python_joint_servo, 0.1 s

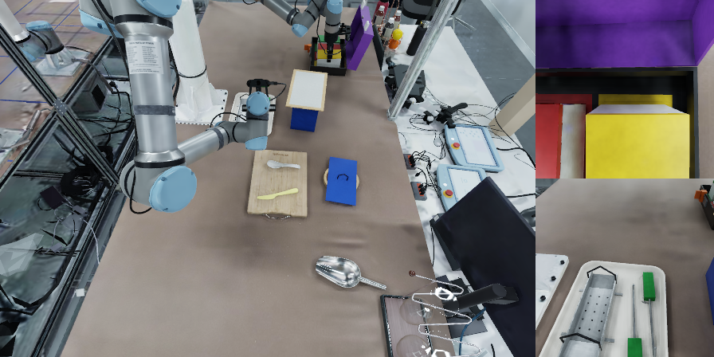R joints 34 -84 104 -20 127 -4, 323 -197 176, -7 70 -71, 100 9 -1, 45. L joints -54 -127 -70 -103 -116 -44, 677 385 80, 10 13 -99, -3 -99 -13, 71. Camera 419 -1121 994, -3 57 -82, 100 7 1
right.servo_j([0.597, -1.466, 1.810, -0.347, 2.216, -0.071])
right.gripper.move(0.045)
left.servo_j([-0.949, -2.209, -1.225, -1.801, -2.024, -0.759])
left.gripper.move(0.071)

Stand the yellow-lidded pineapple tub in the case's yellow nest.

left.servo_j([-0.961, -2.183, -1.215, -1.885, -2.079, -0.770])
left.gripper.move(0.031)
